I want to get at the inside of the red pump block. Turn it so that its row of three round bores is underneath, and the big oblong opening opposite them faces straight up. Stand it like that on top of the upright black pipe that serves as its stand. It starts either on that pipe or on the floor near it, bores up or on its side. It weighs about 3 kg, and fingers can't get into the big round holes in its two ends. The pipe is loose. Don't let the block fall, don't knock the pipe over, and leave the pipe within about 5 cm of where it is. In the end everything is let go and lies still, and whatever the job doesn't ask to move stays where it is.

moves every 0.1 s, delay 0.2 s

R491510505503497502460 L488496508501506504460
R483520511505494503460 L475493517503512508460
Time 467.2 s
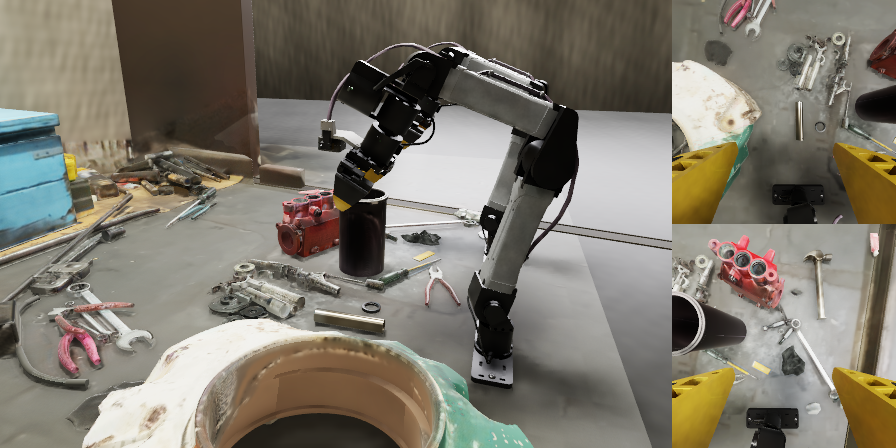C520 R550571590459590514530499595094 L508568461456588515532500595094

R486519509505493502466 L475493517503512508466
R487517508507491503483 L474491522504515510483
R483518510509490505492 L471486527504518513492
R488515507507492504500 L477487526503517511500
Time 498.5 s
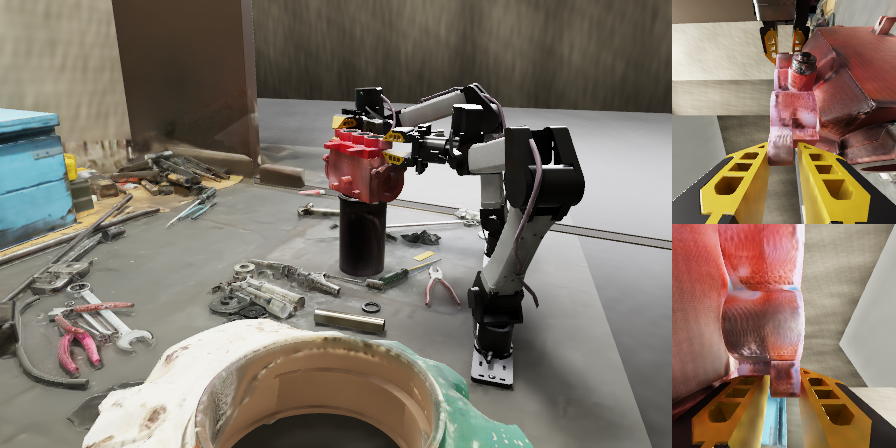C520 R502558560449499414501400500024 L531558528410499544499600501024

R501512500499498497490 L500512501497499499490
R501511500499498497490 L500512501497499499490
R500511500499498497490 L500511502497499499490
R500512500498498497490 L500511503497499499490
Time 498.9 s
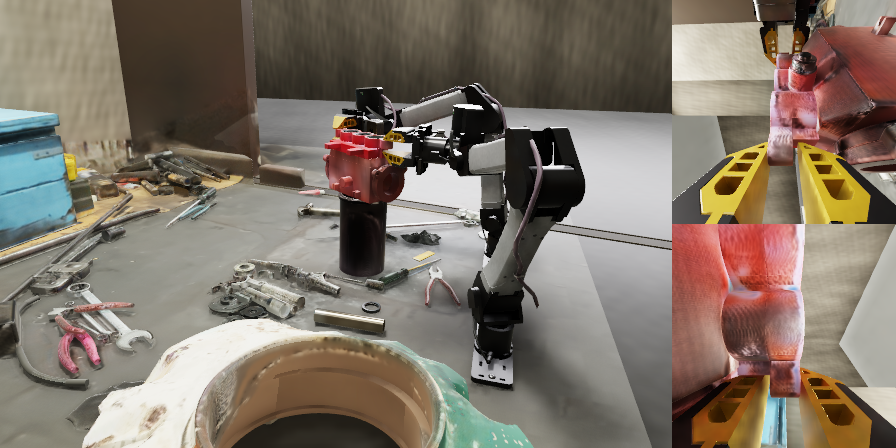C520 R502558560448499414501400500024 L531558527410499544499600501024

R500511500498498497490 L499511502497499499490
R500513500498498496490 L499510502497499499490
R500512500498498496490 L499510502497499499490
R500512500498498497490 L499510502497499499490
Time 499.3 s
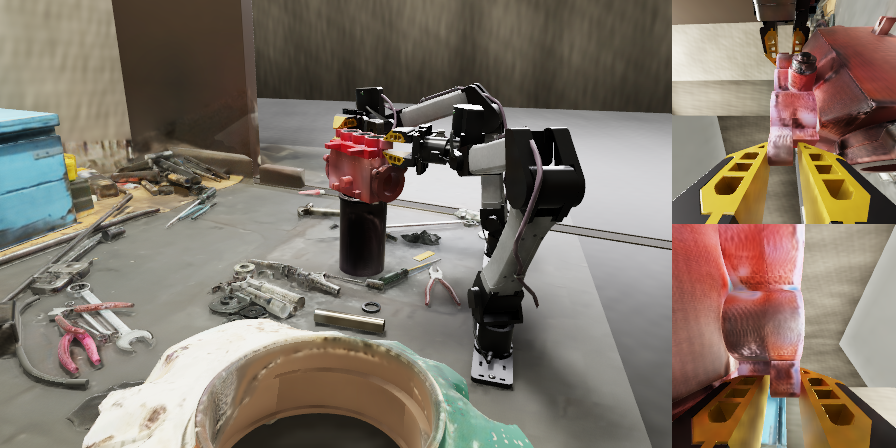C520 R502558560448499414502400500024 L531558527410499544499600501024

R500512500498498497490 L499510502497499499514
R500513500498498496490 L499510502497499499513
R499512500498498496490 L499510502497499499511
R500511499499497497490 L498511502497499499500
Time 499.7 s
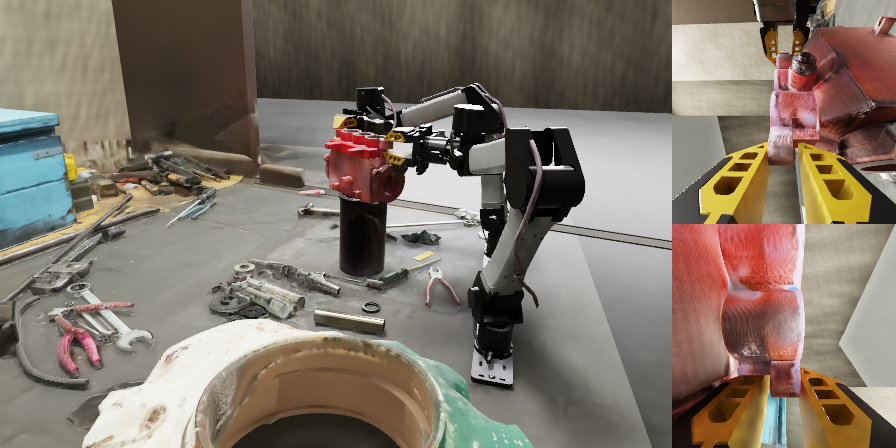C520 R502558561448499415501400500024 L531558527410499544499600501030

R501511498499496497490 L498510503497500499500
R501510498499496498490 L498510502497500499500
R500509498499496498490 L498511503497500499500
R499509498498496497490 L498512503497500499500
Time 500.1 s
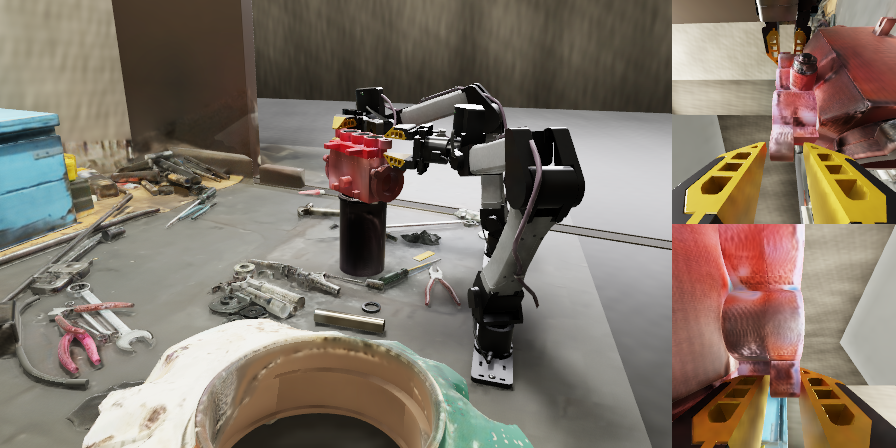C520 R502558561447500415501400500024 L531558527410499544499600501035

R498508499499496498490 L498511503497500499500
R498508499498496497490 L498511503496500499500
R498506499499496498490 L500510501496500500500
R498506499498496497490 L502509499496500500500
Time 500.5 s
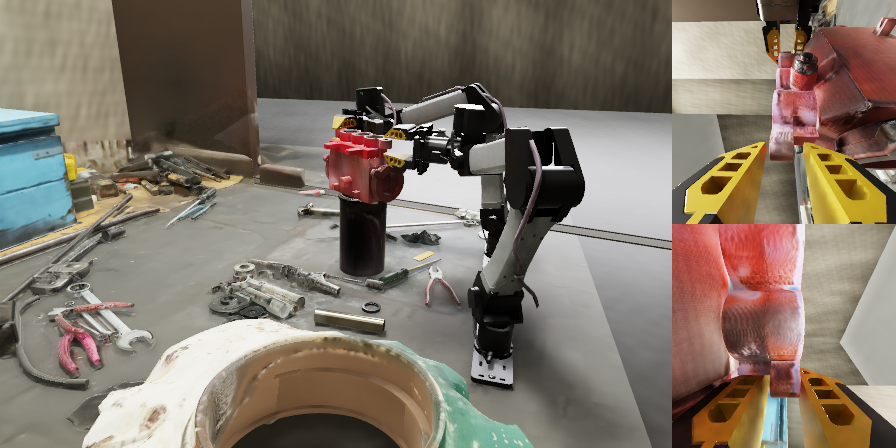C520 R502558561447500415501400500024 L531558527410499544500600502035

R498504499499496498490 L505509495496500500500
R498504499498496497490 L509509492496500500500
R498502499499496498490 L511509490496500500500
R498502499498496498490 L511503488
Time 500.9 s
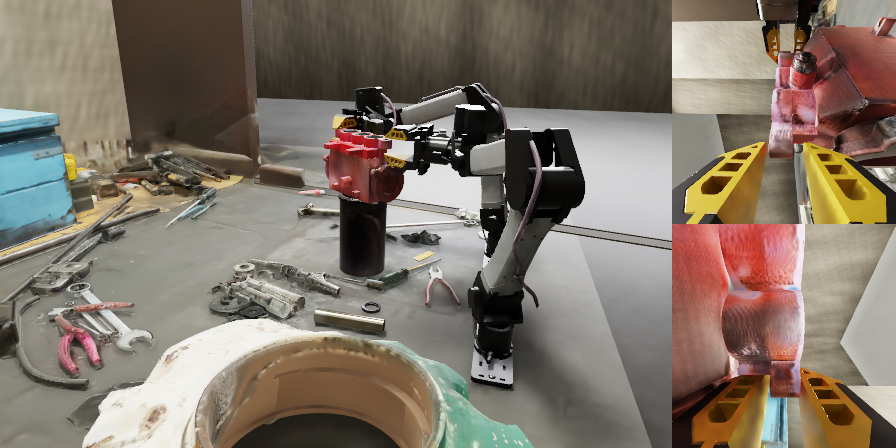C520 R502558561447500415501400500024 L532559526410499544500600501035

R498501499498496499490 L509501488498507500500
R498502499498497497490 L507500488498514500500
R498501499498498497490 L505490489502521500500
R498500500499498498490 L504483492505526500500
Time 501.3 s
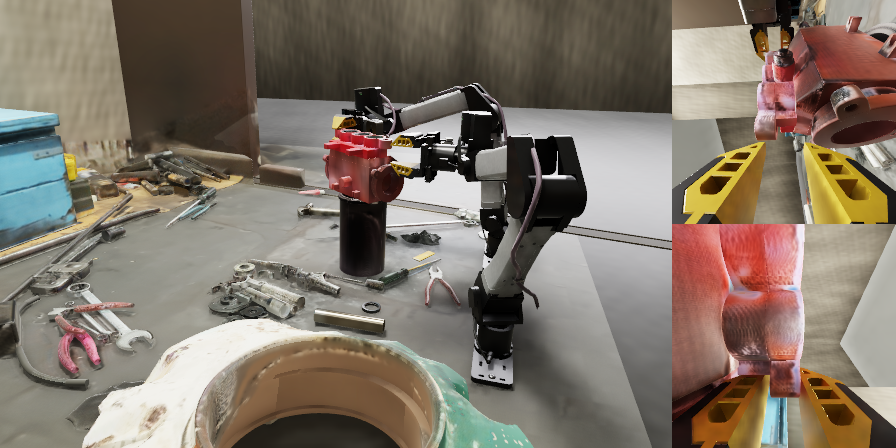C520 R502558561448500414501400500024 L535563523411503546500600495036

R498501500498498497490 L503484496505528500500
R498500499499498498490 L505487501503530500500
R498501499498498497490 L507489504502532501500
R498500500499498498490 L509489504503534501500
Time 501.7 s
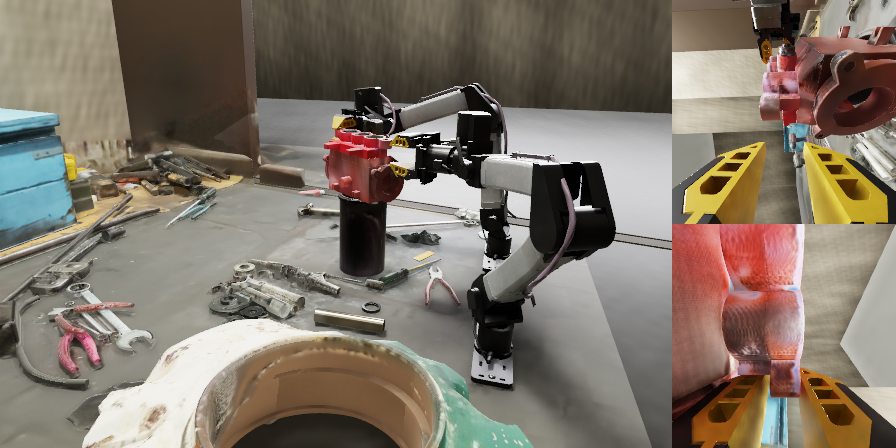C520 R502558561449500414501400500024 L534561517422503562501600497036

R498501500498498497490 L510490505503535501500
L512491506502536502500
R499501500498498498490 L514492508501537502500
R499501500499499498490 L516490508502538502500
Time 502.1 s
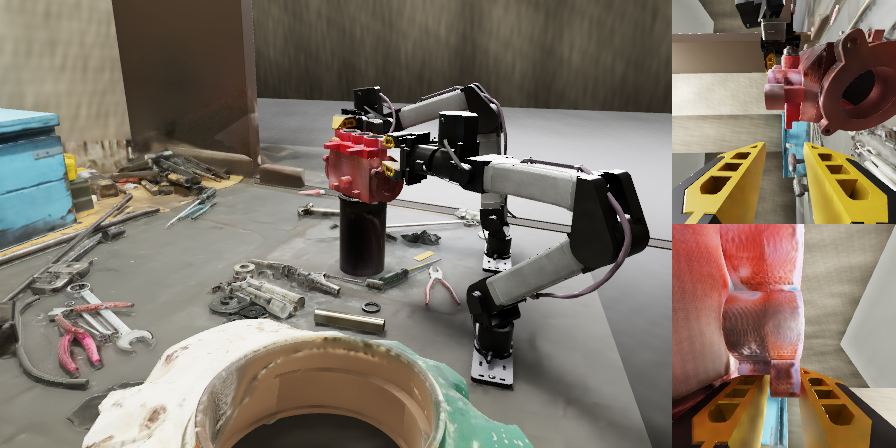C520 R501558561449500414501400500024 L529560514438503578503600498036

L515487509502538503500
L515485508503537503500
L516480507504537505500
L516473505505536506500
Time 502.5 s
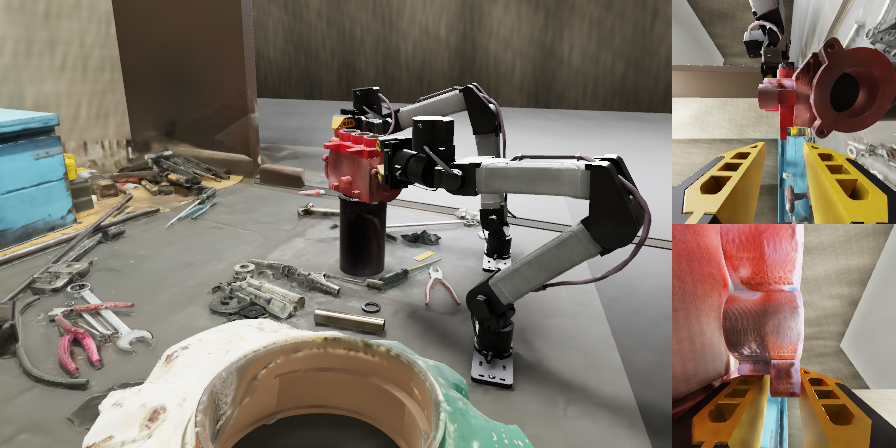C520 R501558561450500413500400500024 L527563515462505592506600497036

L515474505504535506500
L514473505505533507500
L513475505504532507500
L512478504503529506500
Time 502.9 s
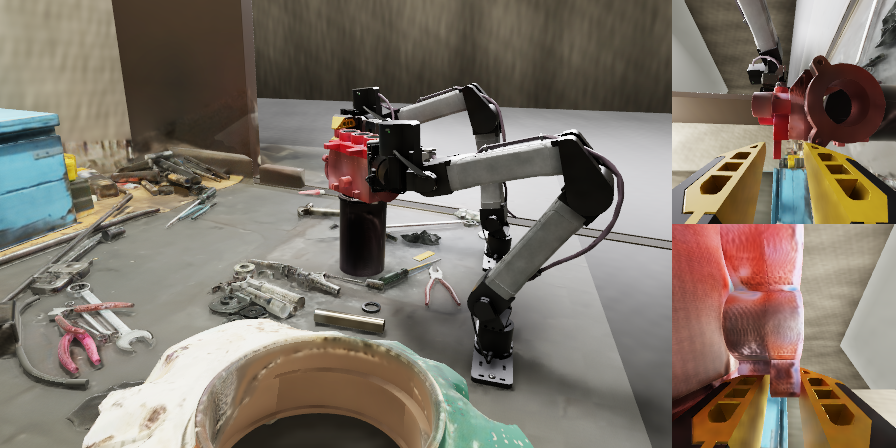C520 R501558561450500413500400500024 L525563518491504600508600497036

L511478502504523506500
L511479501504520507500
L510482502503518505500
L508483504503518505500
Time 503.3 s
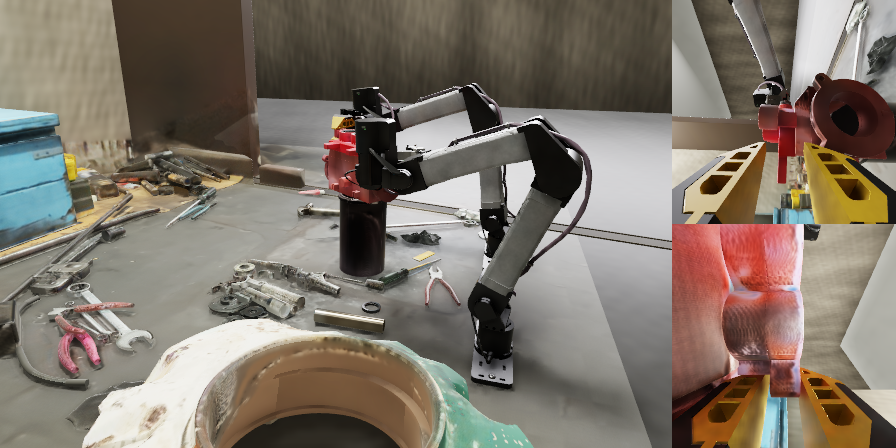C520 R501558561450500413500400500024 L526562521516502599506600497036

L507484503502515504500
L506485501502511503500
L506486500502507504500
L506487499501505503500
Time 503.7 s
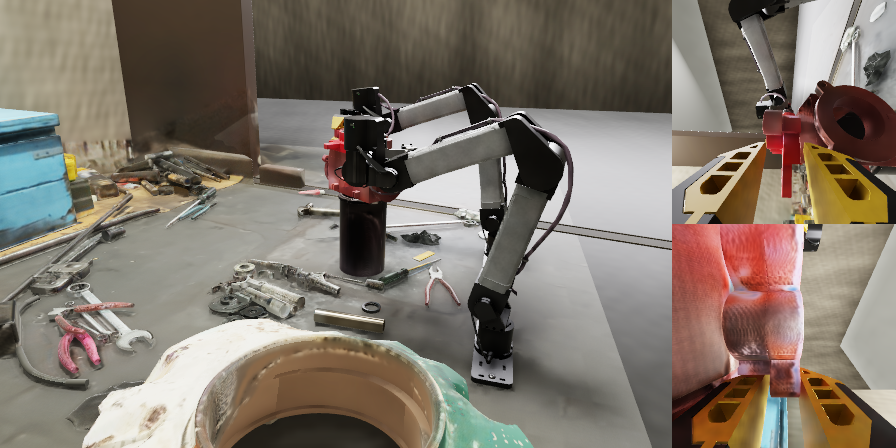C520 R501558561450500413500400500024 L526561522529501596505600498036

L505487499501504503500
L506486499503504505500
L505488499503503505500
L502493500
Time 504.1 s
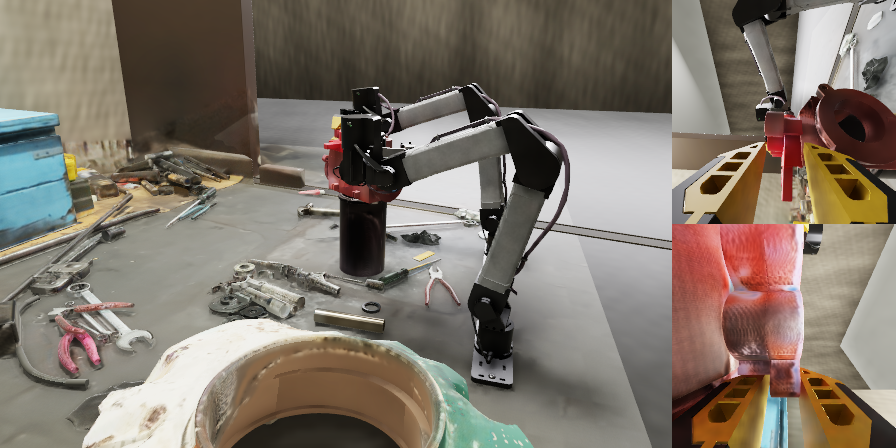C520 R501558561450500413500400500024 L527560522532500595504600498036

L500496500
L500497500
hold
hold
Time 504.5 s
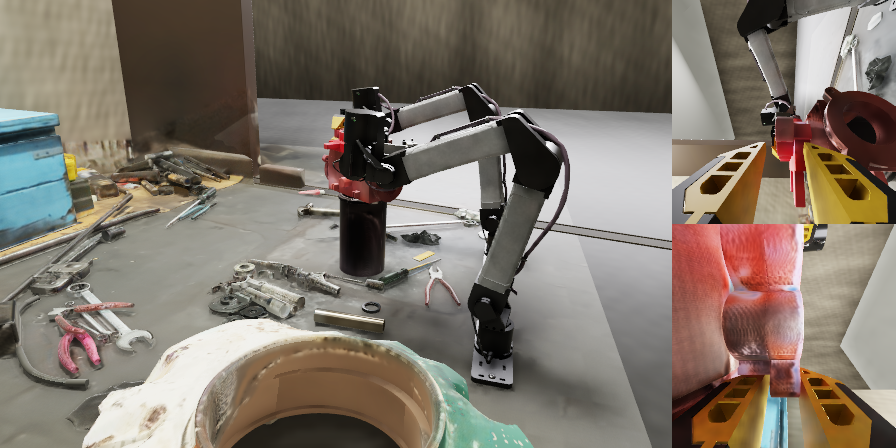C520 R501558561450500413500400500024 L528557522535500594502600500036

hold
R500500501 L503499505500502501500
R499501502500500501490 L508499509500504501500
R499501502 L509499512501506503500
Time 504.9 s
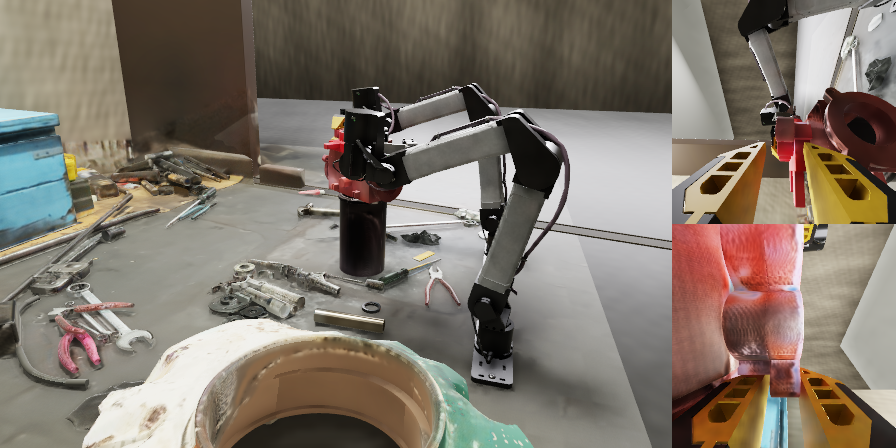C520 R501558561450500413500400500024 L528557522535500594503600499036

R499502502 L508500511501505503500
R500502502 L505501509501504502500
R500502502 L505501507501503503500
R500502502 L504500506501503502500
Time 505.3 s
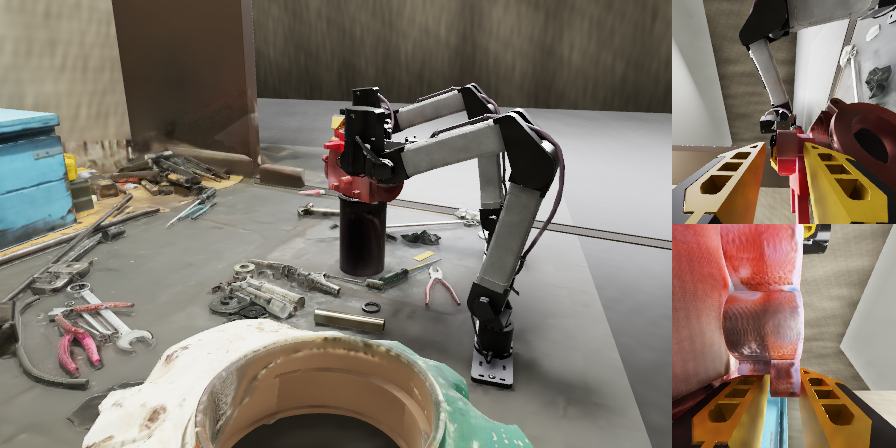C520 R501558560451499413501400501024 L531557526541500591503600499036

R500502502 L504500506501503503500
R500502502 L504501507501503502500
R499502502 L505500507502504503500
R500502502 L503501504501503502500
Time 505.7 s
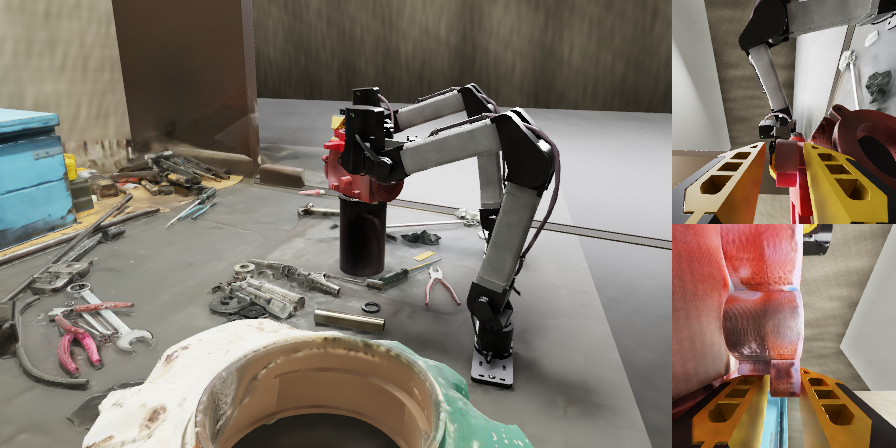C520 R501558560452499413501400501024 L533557528544500590503600498036

R500502502 L501501502
R499502502
R499502501
R499502501
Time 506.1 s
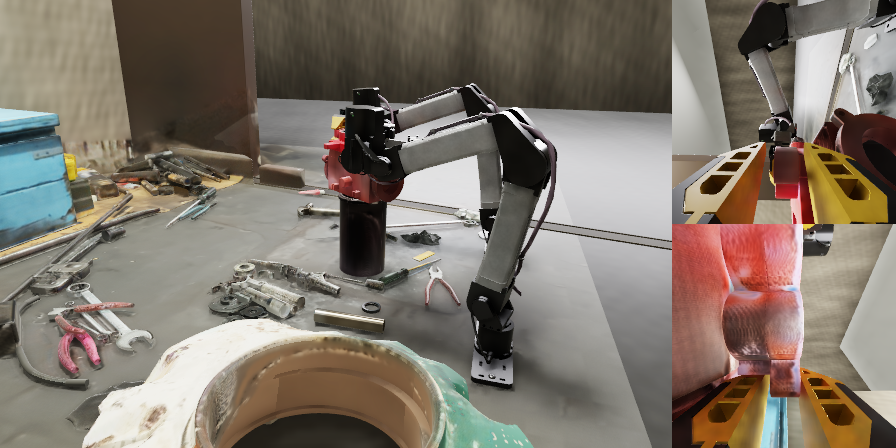C520 R501558560452499413501400501024 L534557529546500589502600499036

R499502502
R499502501
R499502501
R499502501
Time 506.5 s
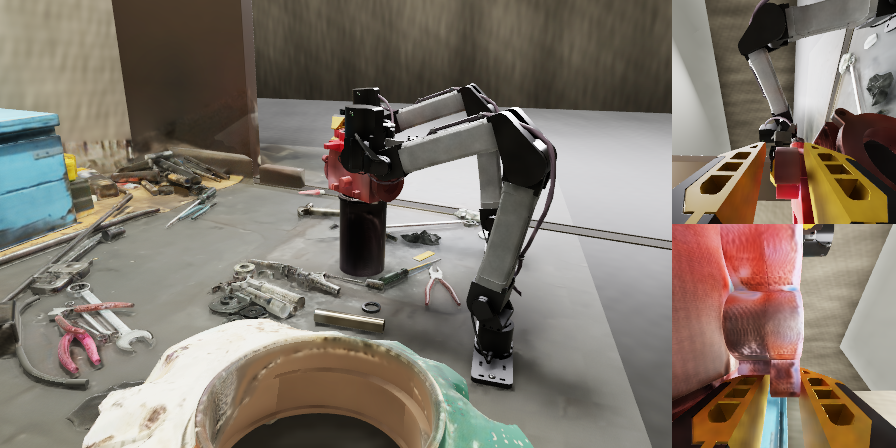C520 R501558560452499413501400501024 L534557529547500589501600499036

R499502501
R499502501 L500500500500500500464
R499502501 L500500500500500500464
L501497499501499502477
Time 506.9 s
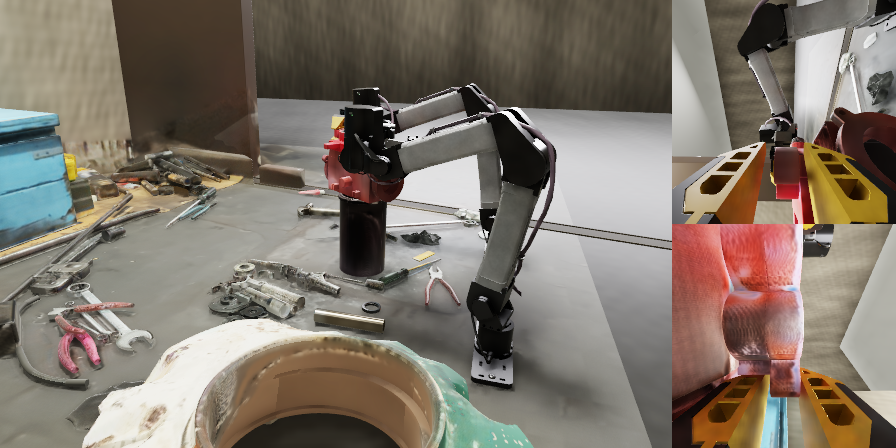C520 R501558561451499413500400501024 L534557529547500588501600499030

L500497499501499501477
L500497499501499501477
R500491500 L500489499
R500482500 L500481500
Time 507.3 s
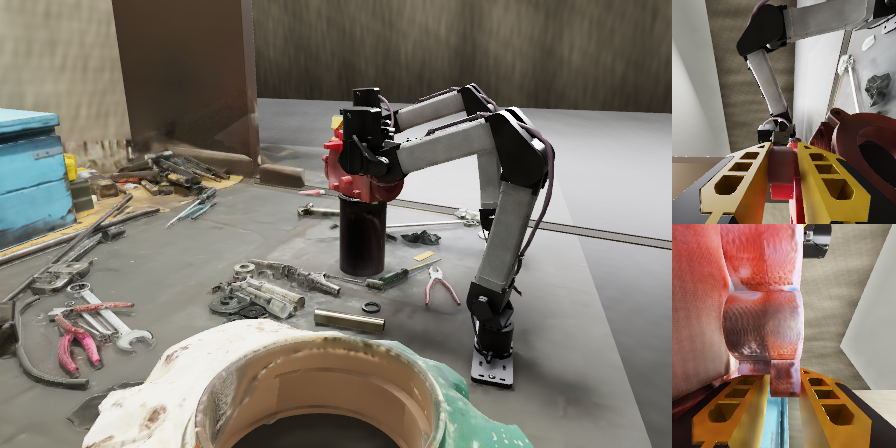C520 R501558561451499413500400501024 L534558529548501588502600499024

R500472500 L500472500
R500464500 L500463499
R500456499502500504490 L501459499502499503490
R501447498503500507490 L502455498504499505490
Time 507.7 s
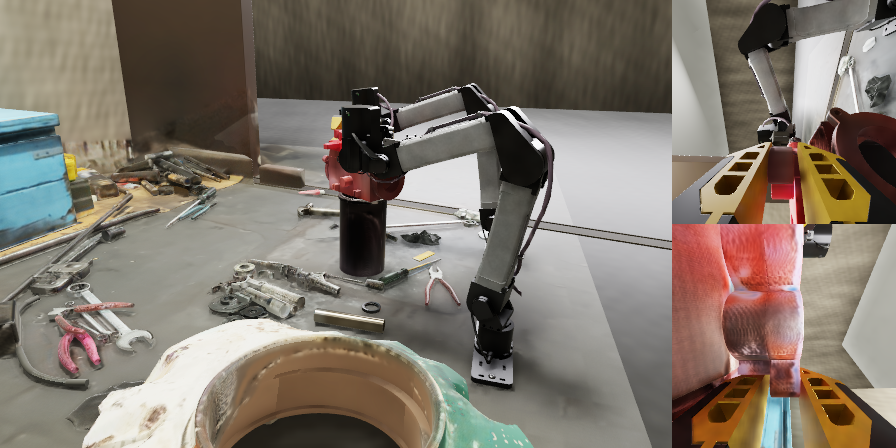C520 R501559561451500413497400502024 L534557530548501588504600497024

R502448497504500509490 L503460498505499508490
R504447497505500512490 L505464496506499510490
R505447496506500513490 L506466495508500512490
R506447496506500514490 L506468495509500513490
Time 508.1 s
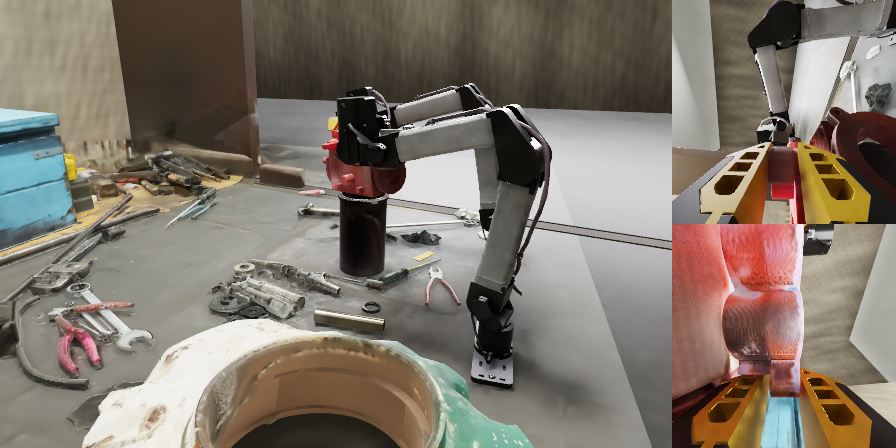C520 R500559562451500413488401506024 L532553531547501588512599492024

R506447496506501515490 L506468495508500513490
R506447496506500515490 L507470494508500513490
R507451495506500513490 L507471494508500513490
R507456495505501512490 L507475494507500511490
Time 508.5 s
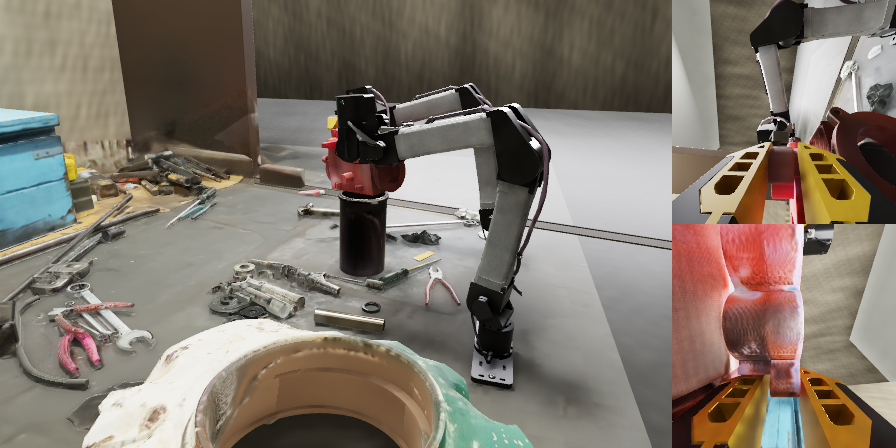C520 R499558562451500413489401506024 L532552531546501589512599492024

R507463495505501511490 L507479494506500509490
R507471496504501508490 L507484495505500507490
R507477496503501507490 L507487495503501505490
R505485497502501505490 L505492496502501503490
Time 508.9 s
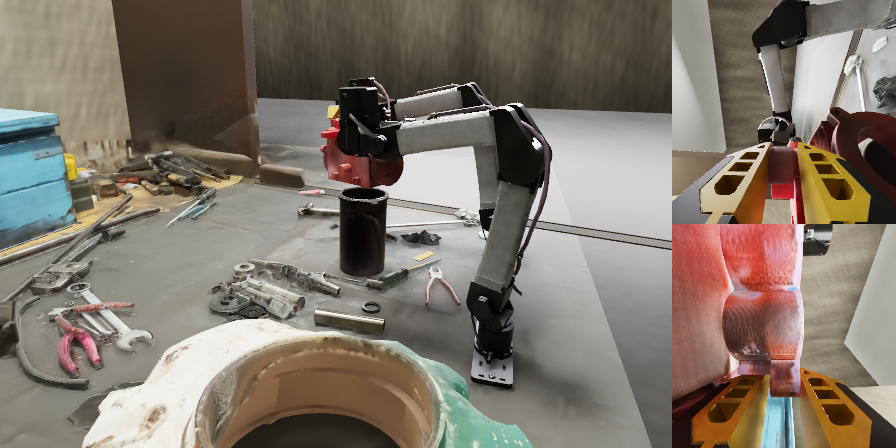C520 R499551562452499412495400504024 L532548531546501589506600496024

R502494499501501503490 L502497498
R498502500 L500502500
R497506501 L498504502
R497506501 L498504502
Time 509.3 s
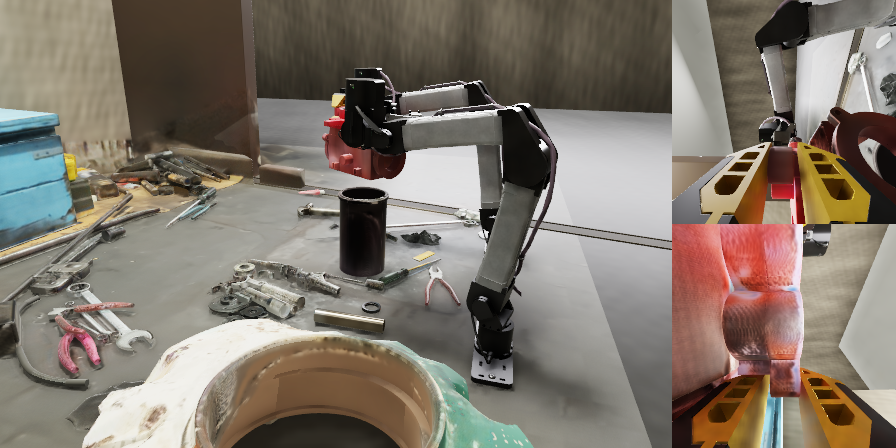C520 R501545561452499413500400502024 L534544529547500588501600499024

R497506501 L498504501
R497508501498500495490 L498498501496500494490
R498509502495500490490 L498491501494500489490
R499510501492500485490 L497483501491500484490
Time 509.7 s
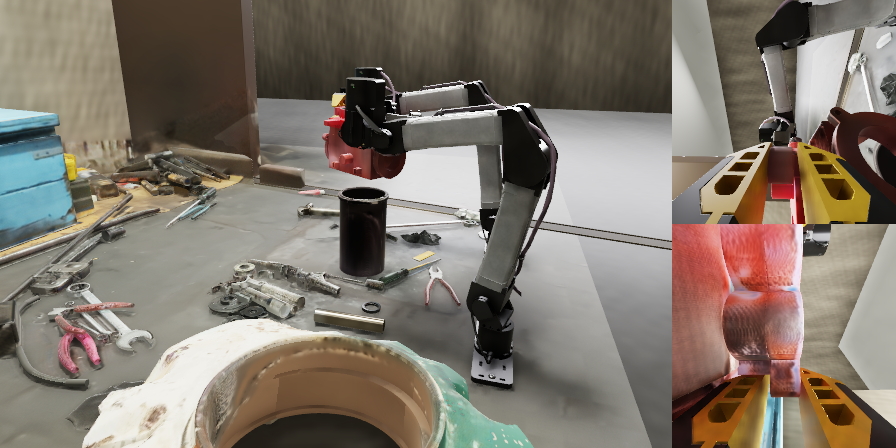C520 R501545561452499413500400502024 L534544529547500588501600499024

R499511501490501481490 L496478502489500480490
R501515501488501477490 L495476503487500477490
R502520501487501475490 L494477504486501474490
R503522500486501474490 L492479505486501473490
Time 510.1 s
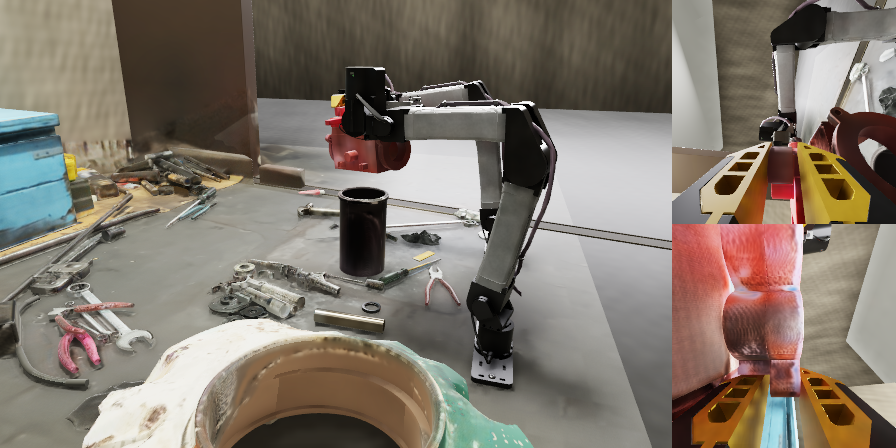C520 R502545560452499412487401509024 L534538529546501589514599492024

R504523500486501473490 L490479506486501472490
R506524498486501471490 L488480507485500471490
R508523497486501471490 L488480507484499471490
R509524496485501472490 L486483508484499471490
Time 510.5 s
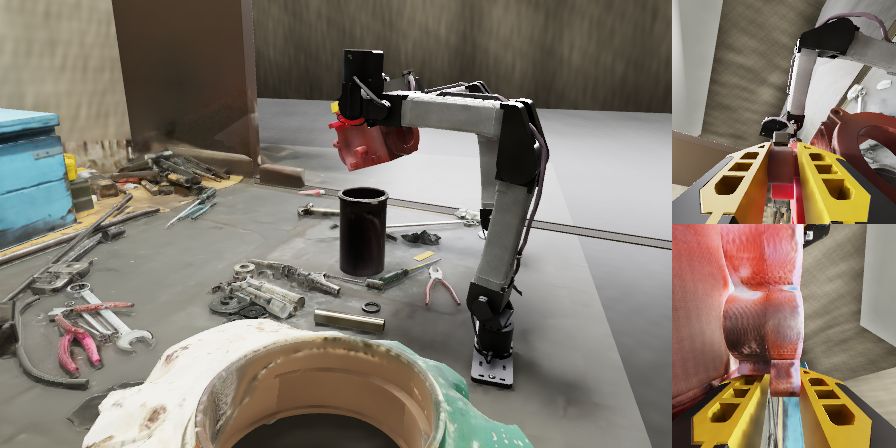C520 R503549559452499412465409520024 L533530530547500588536591480024

R510526496485500472490 L484486509484498471490
R510529496484500469490 L481489511484498470490
R510531495484499468490 L479491512483497468490
R512530494484499468490 L478494513482497468490
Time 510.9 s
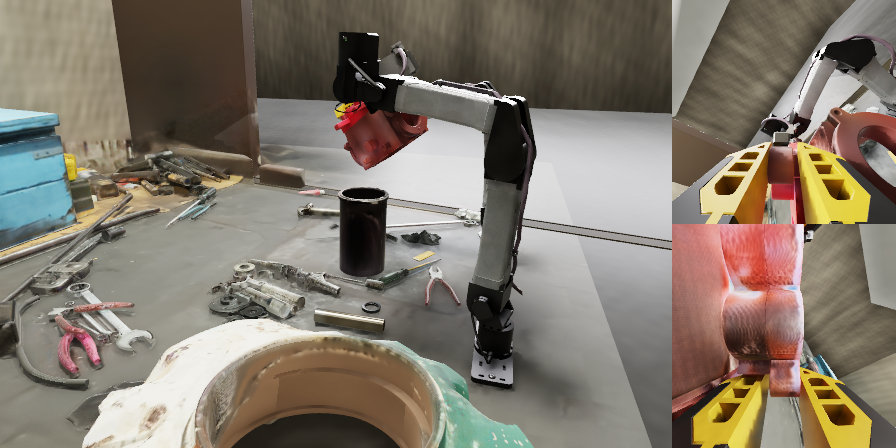C520 R507551558450499413447421532024 L531523531549501587554578469024

R513531493483498468490 L477496514482496467490
R514531492482498467490 L475498514482496467490
R515531491482497466490 L473500515481495466490
R516531490481496464490 L471503516480494464490
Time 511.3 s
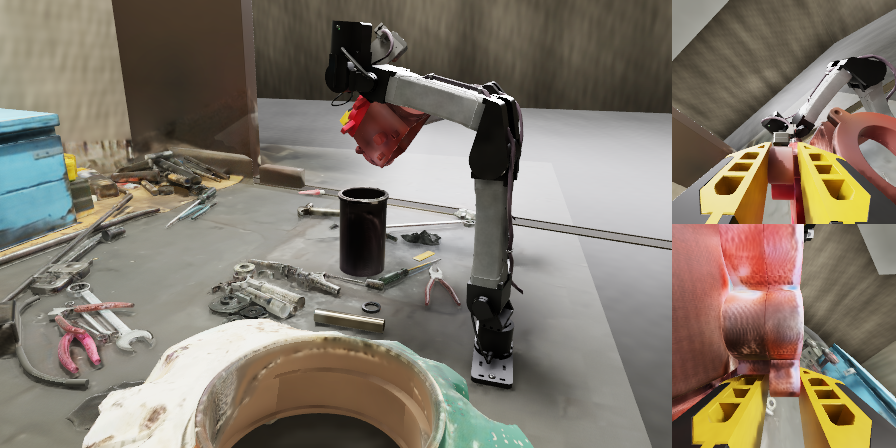C520 R511554556448499414432440541024 L528518533551501586569560459024

R517529489481496465490 L471505516480494464490
R518529489481495464490 L469508516480494464490
R518529489480495463490 L467510517480493463490
R519528488480494462490 L466514517479493462490
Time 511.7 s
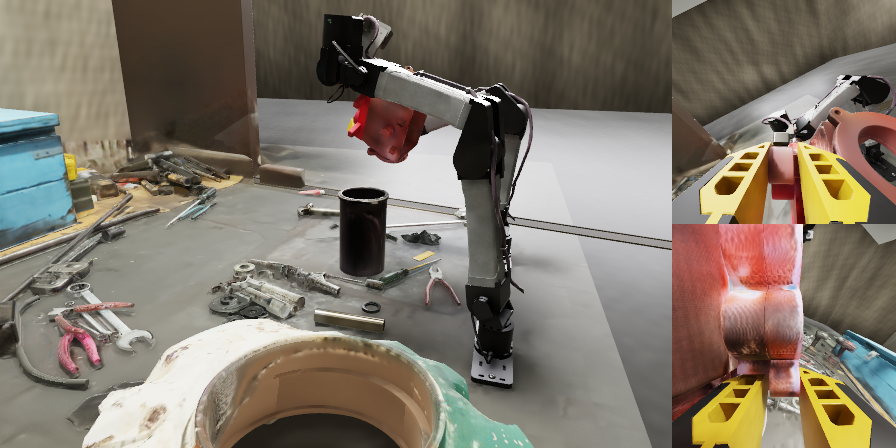C520 R516557553447499415422462549024 L525516535552501585579538451024

R520527488480494461490 L464517518478493461490
R520525489480494461490 L463519518478493460490
R520524489480494461490 L463522517478493460490
R519523489479494461490 L462526517478493460490
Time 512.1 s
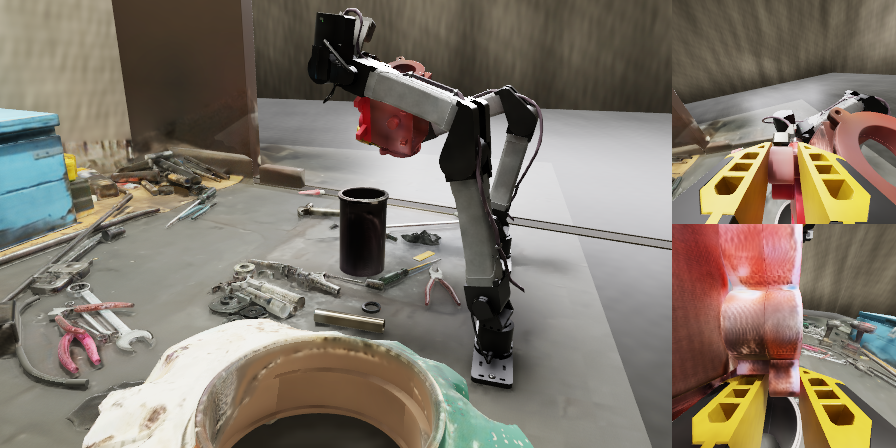C520 R522559550447500415416487552024 L520515538552501585585512448024

R519521489479494460490 L461529517478493459490
R519520489478494459490 L461532517478493459490
R519518490478494459490 L461535517477493458490
R518517491478495459490 L461539517477493458490
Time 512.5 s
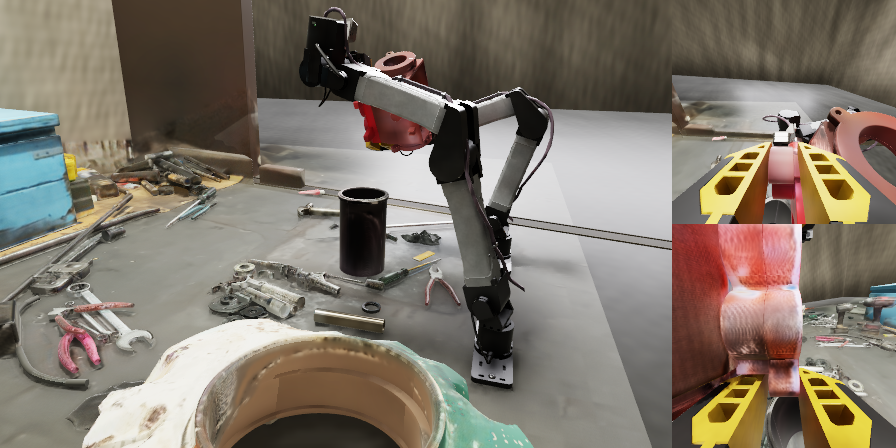C520 R527560547448501415416514552024 L516517541552501585585486449024

R517516492478495459490 L460542517477493458490
R515515493479495459490 L461545517477494458490
R513514494479496460490 L462547516478494459490
R511513495479496461490 L464551515478494459490
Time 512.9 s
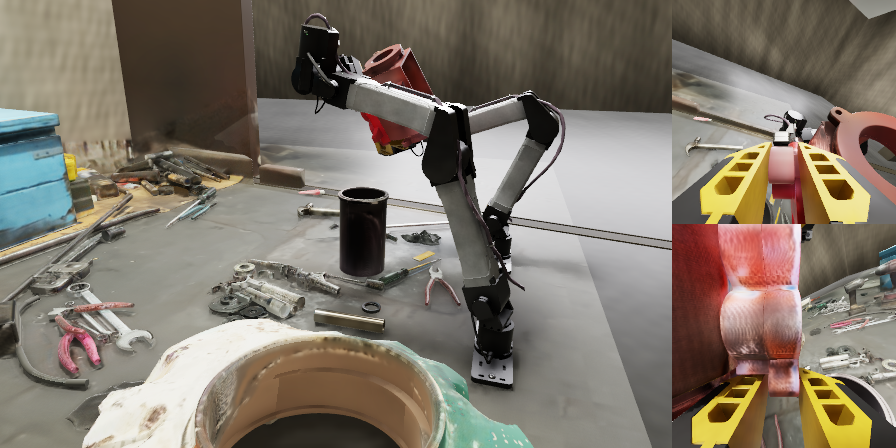C520 R533561544449501414422543547024 L511521543551501586578457454024

R510514495479496460490 L465555513478494459490
R509514496479496459490 L466559513477494458490
R507513498479496460490 L467562513477495458490
R504513499480497462490 L470563512478495460490
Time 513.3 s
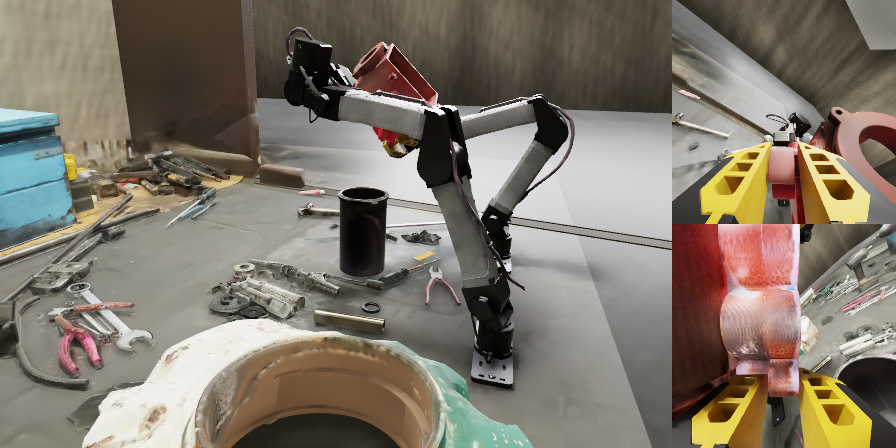C520 R538560542450501413436567538024 L507527546550500586565433463024

R503513500481498462490 L473563511479496460490
R502513501482498463490 L476565510480496461490
R500513501482498465490 L479565509480496462490
R497515503483498468490 L481564507481496465490
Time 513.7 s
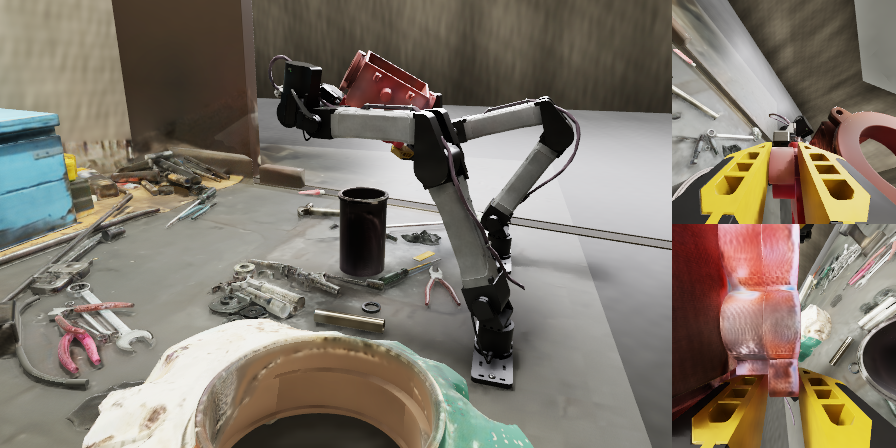C520 R541560540452501412458587525024 L502539548549500587543413476024

R496518503484499470490 L484563506483496468490
R495523504487499474490 L487562505485496472490
R494526505489500478490 L489558504487496476490
R493524505493500484490 L491546504490496482490
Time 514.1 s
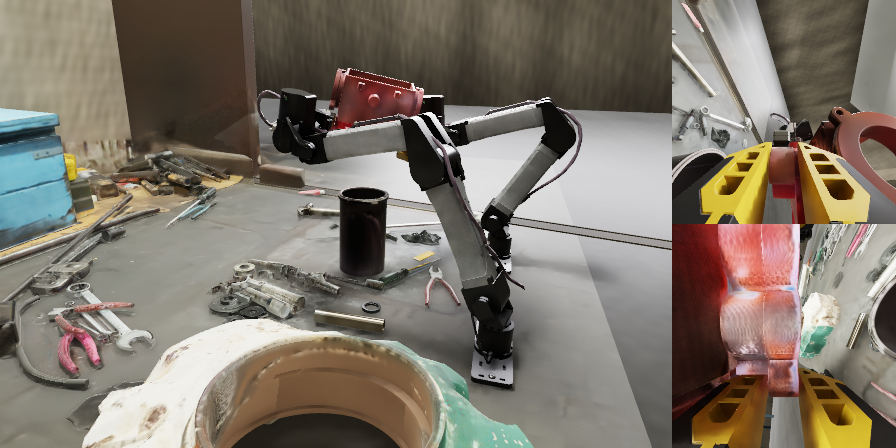C520 R542561539453501412482598510024 L499552549549500587518402490024

R493525505495500488490 L492540503493496487490
R493526505497500492490 L492536503495496490490
R493527505497500493490 L492534502496496491490
R493526505497500494490 L492532502496496492490
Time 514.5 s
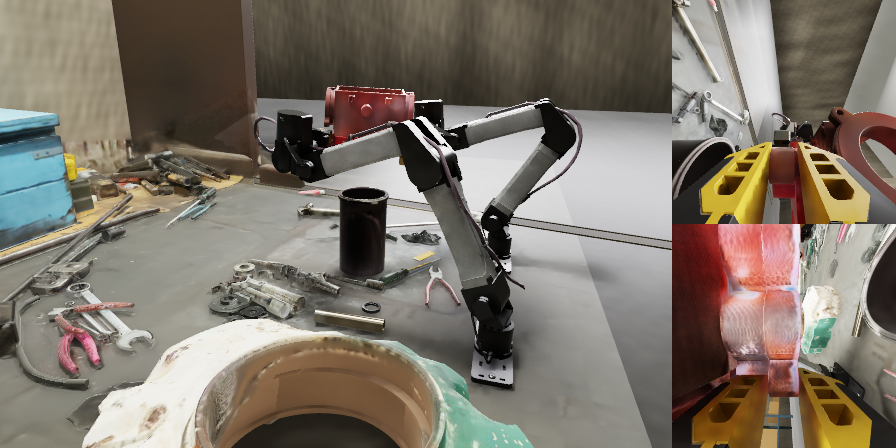C520 R542564539453501412495600504024 L498562549550500587505400498024

R492526505497500494490 L492532502496496492490
R492526506497499494490 L492531502496495492490
R492526506498499494490 L491531502496495493490
R491527506498499494490 L491532502496495493490
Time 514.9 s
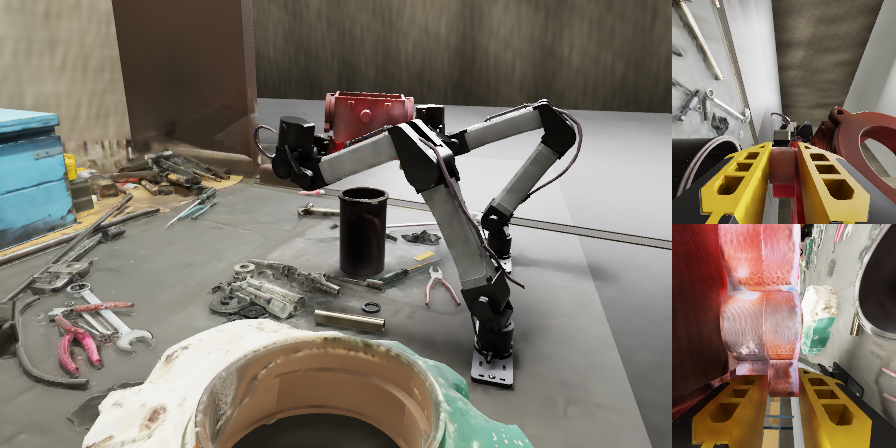C520 R543567539453501412496600503024 L499565549550500586504400498024

R491528506498500495490 L491532502497494494490
R492528506499500496490 L491530502497494494490
R492525506499500495490 L491527502497494494490
R491522506499500496490 L491524503497494494490
